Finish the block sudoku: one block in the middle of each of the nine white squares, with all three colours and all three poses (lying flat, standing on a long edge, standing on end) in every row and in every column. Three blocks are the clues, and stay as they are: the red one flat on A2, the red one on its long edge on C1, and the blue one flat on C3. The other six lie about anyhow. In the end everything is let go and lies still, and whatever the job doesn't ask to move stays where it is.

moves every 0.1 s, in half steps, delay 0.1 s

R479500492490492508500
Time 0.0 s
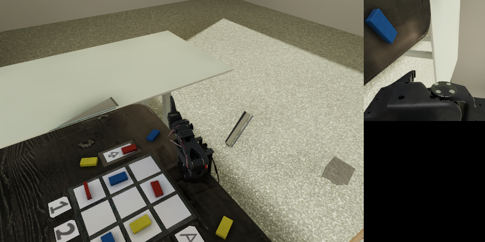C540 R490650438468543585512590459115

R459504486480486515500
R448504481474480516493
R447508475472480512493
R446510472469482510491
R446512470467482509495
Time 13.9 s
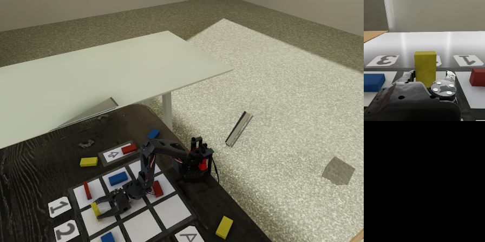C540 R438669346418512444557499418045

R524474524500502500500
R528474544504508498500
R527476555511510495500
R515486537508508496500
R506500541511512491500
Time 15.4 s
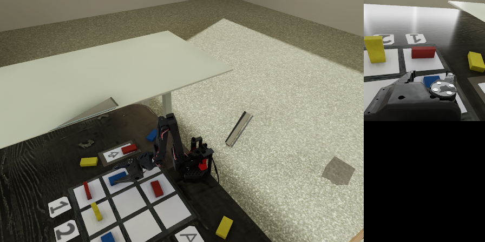C540 R446665376411538475532512406045

R506508509503502495500
R507514507503502495500
R506516509502502494500
R506516509502502494500
R507514507502502497500
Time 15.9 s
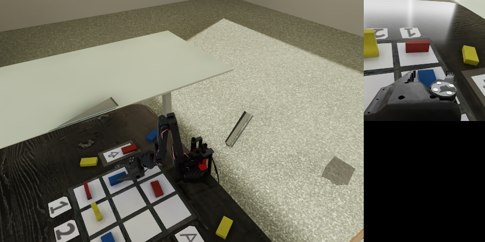C540 R446666378412541479529513405045

R505510506
R505508503
R504504501
R503504499
hold
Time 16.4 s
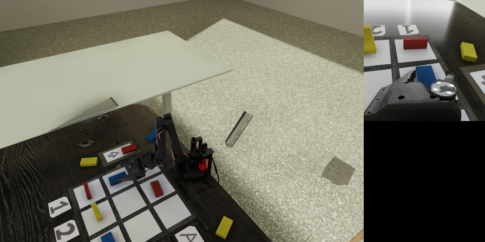C540 R447668379411542480528513405045

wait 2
R498510499
R496516499499500502500
R496510499
R494508498
R494510498
R496512499
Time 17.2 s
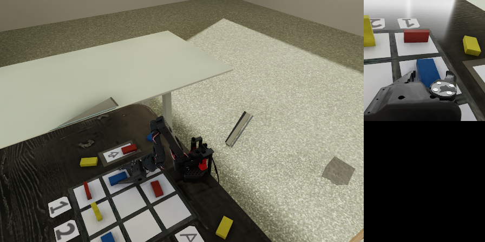C540 R447672379412544480528513405045

R496506499
R493504503501502503500
R493504507
R494502505501504503492
R497502501499502502492
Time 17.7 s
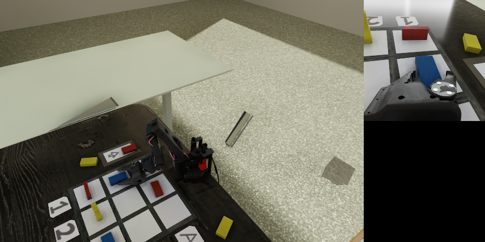C540 R447674380411543481527514405044

R499502502499500502494
hold
hold
hold
hold
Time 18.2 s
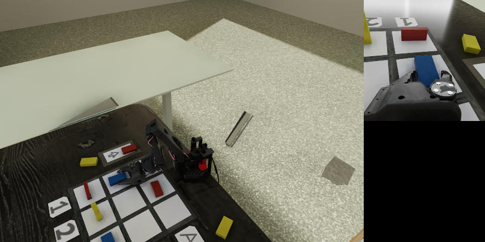C540 R446674380411541481527514405038

R500500500500500500494
R500500500501500498495
hold
hold
hold
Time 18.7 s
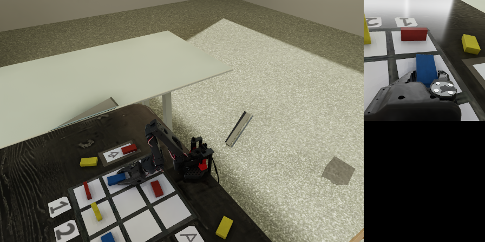C540 R446674380411541481526514405033

hold
R500500500500500500494
R500500500500500500494
R500500500500500500495
hold
hold
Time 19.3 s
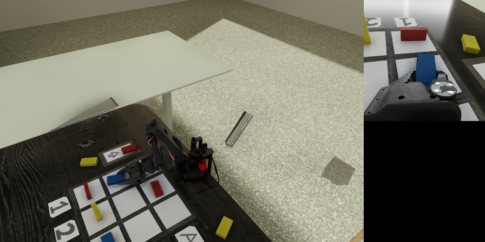C540 R446674380411541482526514405031

hold
R500500500500500500469
hold
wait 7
R502480501498502492490
R505462503499502484490
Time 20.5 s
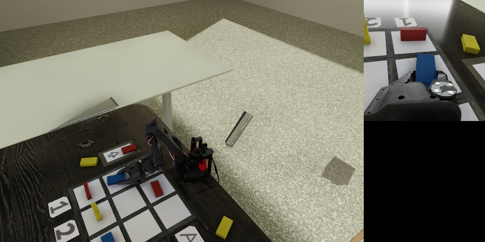C540 R446673380412543482527514405030

R510462510499506477490
R512472514499510470490
R511474515499510470490
R507472515499510473490
R507470515498512474490
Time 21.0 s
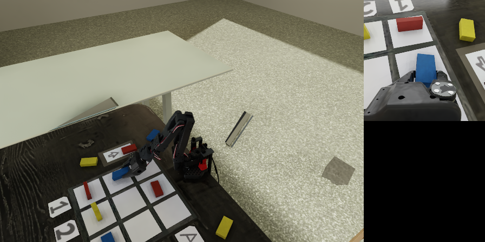C540 R451668383429569487525508404030

R511476515498512472490
R512484514499512470490
R512490514499512470490
R512488514499512470490
R514488512500512468490
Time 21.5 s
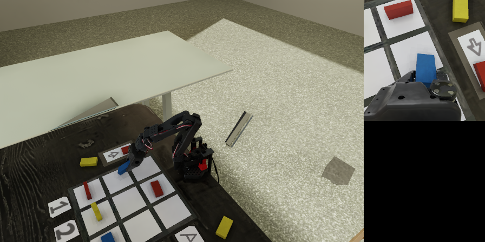C540 R455664387452587494518502402030

R514490512500512466490
R514490512500514466490
R514490512500514466490
R516492511500514466490
R515492510501514467490
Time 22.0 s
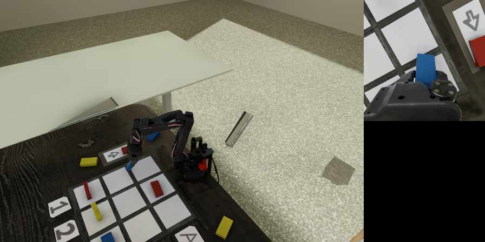C540 R460662390484599498508499400030

R515494510500512466490
R515498510501514467490
R518500510501514467490
R520506509501516467490
R518510510502516472490
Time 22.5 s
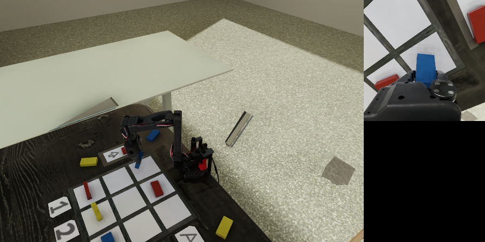C540 R465661393514599499498499400030

R511508508501512481490
R502510504500506490490
R499514502500504493490
R499514502500504493490
R497514501500504493490
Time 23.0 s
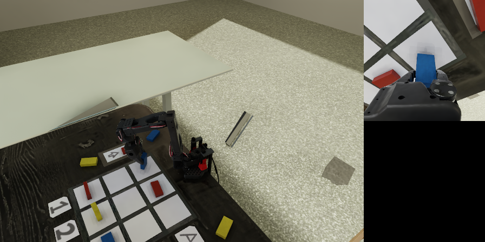C540 R469664394532595498491501400030

R496514502501502496490
R496514502501502496490
R496508502
R494504501
R496504499
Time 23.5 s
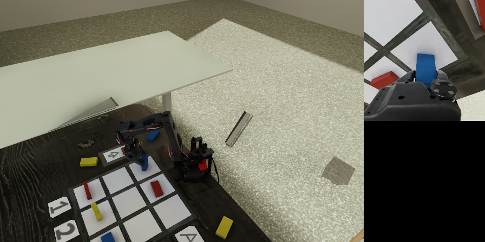C540 R469667394538592497490501401030

R497504501
R496504502
R496502502
R497502501
R497502501
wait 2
R497502501502502501516
R497502501500500500516
R500502500500500500513
R503496499
R503496499
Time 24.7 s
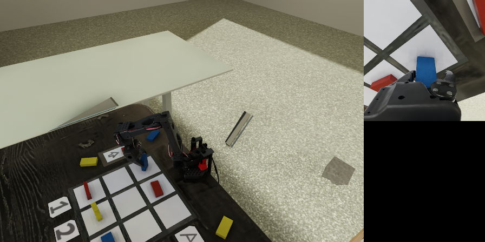C540 R468668394538593497489502401044

R503498499
hold
R502494494500494500500
R502488487500490500500
R490474490501494516500
R476462496500496532500
R475462505500500532500
R478466511501502527500
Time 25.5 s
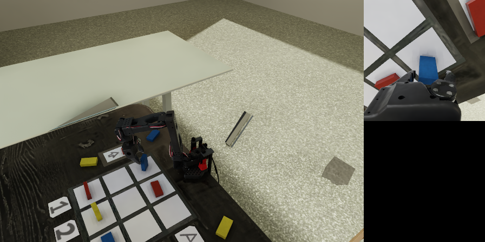C540 R466663394525597498490501400044

R482486536498510513508
R488504560497516501508
R495512567496516499514
R499514568497516501510
R498514569498516503506
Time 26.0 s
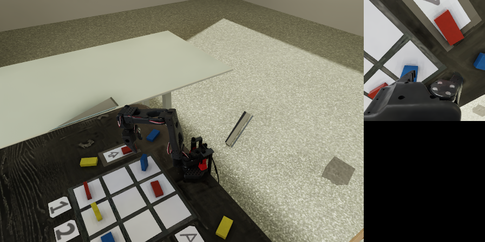C540 R462661406516599494480498402057

R498508545499510502500
R506508543501510503509
R516510557498512503509
R518512566499516504506
R510508546501510503500
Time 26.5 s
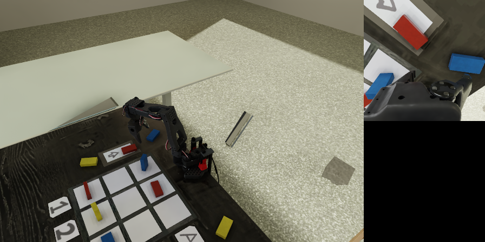C540 R465663420513599491468495405068

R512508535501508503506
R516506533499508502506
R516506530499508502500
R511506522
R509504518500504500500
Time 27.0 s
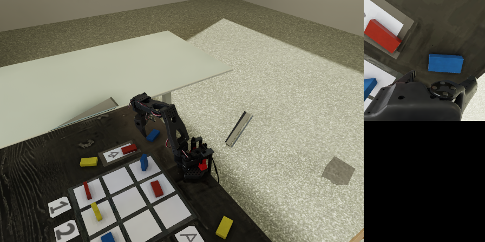C540 R468665429511599490461495408074

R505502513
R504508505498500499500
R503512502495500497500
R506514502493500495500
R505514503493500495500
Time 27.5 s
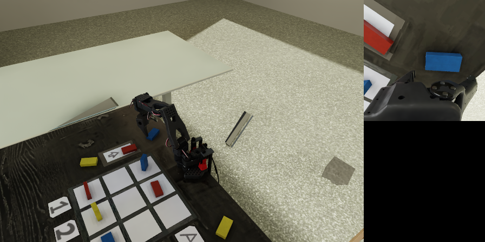C540 R469667431512599488459493409074

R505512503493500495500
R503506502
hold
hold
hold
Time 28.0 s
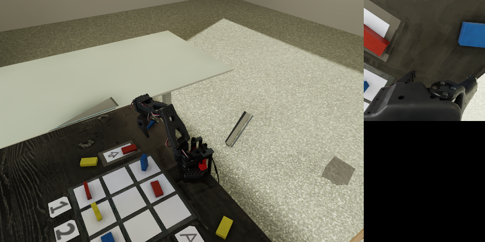C540 R470669432514598485459492409074

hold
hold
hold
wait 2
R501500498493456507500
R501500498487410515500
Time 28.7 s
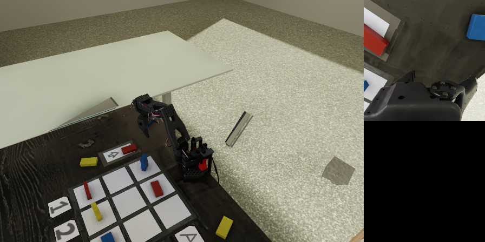C540 R470669432514598485466490406074

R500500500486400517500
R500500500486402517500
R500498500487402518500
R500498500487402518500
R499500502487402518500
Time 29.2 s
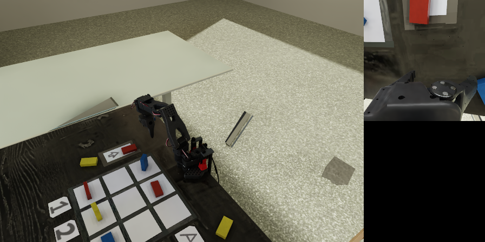C540 R470670432515597483550477416074

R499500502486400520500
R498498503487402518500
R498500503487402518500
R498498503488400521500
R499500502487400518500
